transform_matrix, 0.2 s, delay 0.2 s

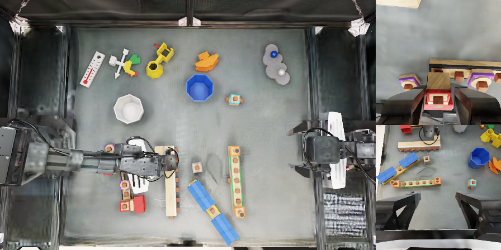R -5 -235 273, 0 57 -82, 100 0 0, 61. L -57 204 51, -4 49 -87, -99 -13 -3, 30. Camera -8 10 864, 10 -1 -100, 1 -100 1
right matrix: 0.006 1.000 -0.001 -0.005 0.822 -0.004 0.569 -0.235 0.569 -0.004 -0.822 0.273; gripper: 0.061
left matrix: 0.127 -0.991 -0.037 -0.057 -0.861 -0.128 0.492 0.204 -0.492 -0.031 -0.870 0.051; gripper: 0.030

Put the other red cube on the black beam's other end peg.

left matrix: 0.126 -0.991 -0.034 -0.057 -0.855 -0.126 0.503 0.206 -0.503 -0.035 -0.863 0.046; gripper: 0.017
